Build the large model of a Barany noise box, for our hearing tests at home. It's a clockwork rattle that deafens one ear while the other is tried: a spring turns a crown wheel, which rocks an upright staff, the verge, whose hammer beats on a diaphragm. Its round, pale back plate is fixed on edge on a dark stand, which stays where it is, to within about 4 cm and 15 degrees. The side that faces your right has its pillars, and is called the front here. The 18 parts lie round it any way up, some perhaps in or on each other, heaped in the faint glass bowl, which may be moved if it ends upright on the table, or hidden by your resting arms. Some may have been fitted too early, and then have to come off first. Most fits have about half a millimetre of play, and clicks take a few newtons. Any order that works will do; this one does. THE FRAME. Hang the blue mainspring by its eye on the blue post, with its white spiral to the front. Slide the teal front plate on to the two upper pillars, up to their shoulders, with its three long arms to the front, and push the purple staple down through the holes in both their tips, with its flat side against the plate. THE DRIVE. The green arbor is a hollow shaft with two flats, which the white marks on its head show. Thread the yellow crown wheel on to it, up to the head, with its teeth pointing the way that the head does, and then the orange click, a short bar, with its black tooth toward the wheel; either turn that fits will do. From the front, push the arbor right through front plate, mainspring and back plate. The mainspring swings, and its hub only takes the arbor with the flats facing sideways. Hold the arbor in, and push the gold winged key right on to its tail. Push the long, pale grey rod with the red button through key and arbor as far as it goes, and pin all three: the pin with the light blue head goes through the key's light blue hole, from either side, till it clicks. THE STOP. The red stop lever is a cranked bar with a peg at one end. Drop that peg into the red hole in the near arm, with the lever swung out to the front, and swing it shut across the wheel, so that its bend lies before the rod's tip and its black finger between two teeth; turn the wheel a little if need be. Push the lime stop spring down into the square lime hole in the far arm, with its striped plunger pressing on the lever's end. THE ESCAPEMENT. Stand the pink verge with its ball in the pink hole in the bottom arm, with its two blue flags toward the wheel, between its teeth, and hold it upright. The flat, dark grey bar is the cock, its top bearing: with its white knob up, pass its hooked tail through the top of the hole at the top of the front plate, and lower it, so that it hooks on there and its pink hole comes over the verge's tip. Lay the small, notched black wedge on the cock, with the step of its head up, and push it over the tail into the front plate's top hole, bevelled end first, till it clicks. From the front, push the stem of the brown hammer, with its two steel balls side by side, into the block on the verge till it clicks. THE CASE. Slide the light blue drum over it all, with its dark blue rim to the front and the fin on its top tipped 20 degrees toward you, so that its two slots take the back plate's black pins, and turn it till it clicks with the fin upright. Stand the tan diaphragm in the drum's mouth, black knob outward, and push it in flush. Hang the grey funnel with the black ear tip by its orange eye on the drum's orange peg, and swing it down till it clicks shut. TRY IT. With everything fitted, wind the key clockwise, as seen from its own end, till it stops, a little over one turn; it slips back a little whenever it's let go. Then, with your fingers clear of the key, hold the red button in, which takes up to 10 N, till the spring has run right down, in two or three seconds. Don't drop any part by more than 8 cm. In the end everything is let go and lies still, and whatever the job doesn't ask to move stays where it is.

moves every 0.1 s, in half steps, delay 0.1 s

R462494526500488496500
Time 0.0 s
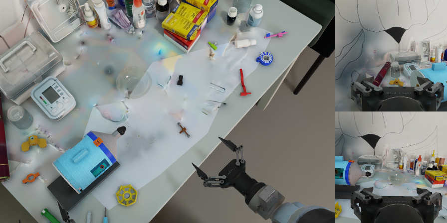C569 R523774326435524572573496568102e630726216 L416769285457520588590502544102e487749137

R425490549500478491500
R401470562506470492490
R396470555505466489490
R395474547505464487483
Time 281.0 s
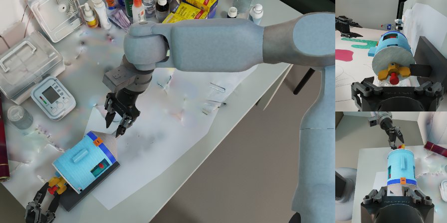C569 R463757332464586464431501573034e573666347 L420791304540510591514597483101e404721168

L510492498457494460500
L512492499456496462500
L514492498456498462500
L512494499459502461500
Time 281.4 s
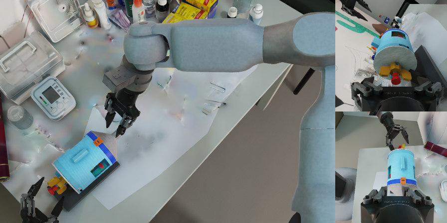C569 R463757332464586464431501573034e573666347 L421791304541528587543579455101e402714166

L510498498461506458500
L503498499464508457500
L498500499465506455500
L496504500465504455500
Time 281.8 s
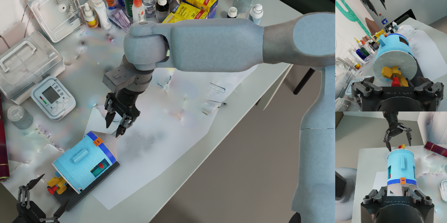C569 R463757332464586464431501573034e573666347 L423789304555534576561545435101e400714171

L494506499465504455500e501536543
L494506499466504453500e505542547
L490502502468500452500
L489506499468498452500
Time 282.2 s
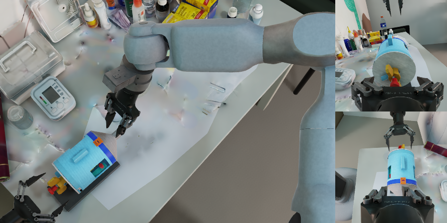C569 R463757332464586464431501573034e573666347 L424790304569530566568504427101e400720181

L489504499469498451500
L491506500473496448500
L491506500474492449500
L492510498477488448500
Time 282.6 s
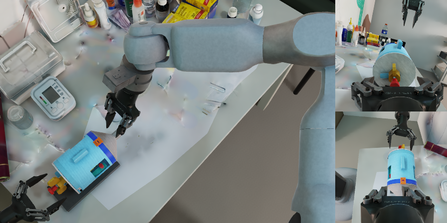C569 R463757332464586464431501573034e573666347 L423789304576514563564465431101e403728190

L493506496481484445500
L497508496483480446500
L496508495484478447500
L500504496484476447500
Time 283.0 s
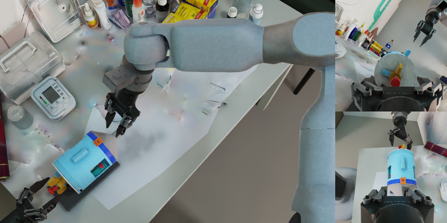C569 R463757332464586464431501573034e573666347 L422789304568494573552434446101e407735191

L504504497483474449500
L506502496477476452500
L506498496474478453500
L508492497472480454500
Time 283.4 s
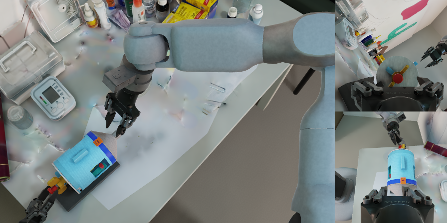C569 R463757332464586464431501573034e573666347 L421790304550486585535413465101e411739183

L514494498467482454500
L514490498465482458500e509476426
L517488497466482460500e506470431
L517486497465482459500
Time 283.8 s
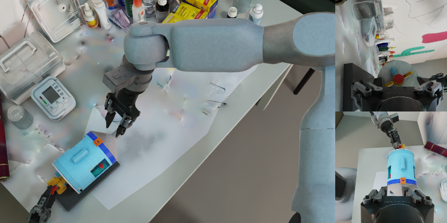C569 R463757332464586464431501573034e573666347 L420791304529498596506400496101e412733168

L518488500462482460500
L519488503469488468500
L522488509476492477500
L514492507488496489495
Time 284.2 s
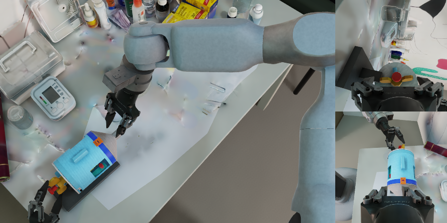C569 R463757332464586464431501573034e573666347 L421790305520515597483403518101e411726160

L511490501499500497495
L505498498500500500490
L503498499500500500490
L503498499500502500490
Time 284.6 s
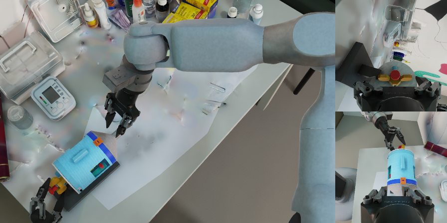C569 R463757332464586464431501573034e573666347 L422789305519517597480404521091e410725160

L503498499500502500490
L500500500500500500490
L498500499500500500490
L500500500500500500490
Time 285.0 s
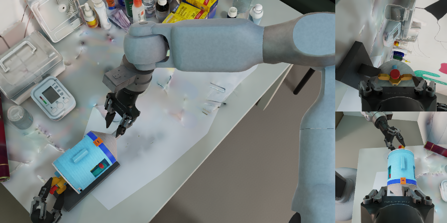C569 R463757332464586464431501573034e573666347 L422790305520517596480404521078e410725160

L500498500500500500490
L499498502500500500490
L499498502500500500495
L499498502500500500495
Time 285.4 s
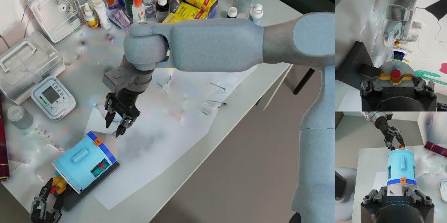C569 R463757332464586464431501573034e573666347 L422790305520517596480404521077e410725160

L500498500500500500495
L500498500500500500505
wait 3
L500498500520508514500
L502496501538516531500
L499498502544518533500
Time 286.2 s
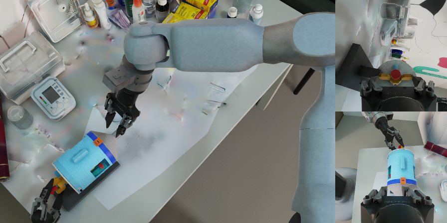C569 R463757332464586464431501573034e573666347 L423789305524507597493401509078e411729163

L499498502541520534500
L499500502539522538500
L499500502538522540500
L499500502535522541500
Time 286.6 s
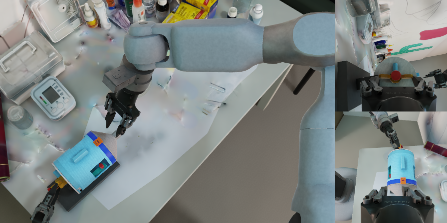C569 R463757332464586464431501573034e573666347 L423789304541489591521404479078e413737173

L499500502535520542500
L499500502529522544500
L500500500525526544500
L500500500520528548500
